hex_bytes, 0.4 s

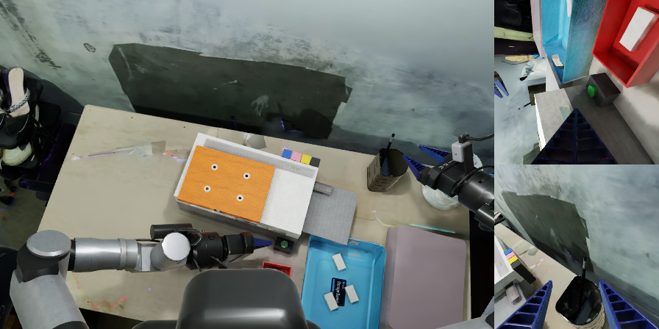R 440 988 422, -54 39 75, 84 19 51, 60. L 75 1126 213, 88 46 12, -45 89 -11, 0. Camera 1221, 1 93 36, 100 -2 0

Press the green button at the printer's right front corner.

8008008008008008006B48347CB95F6C768D788FFF
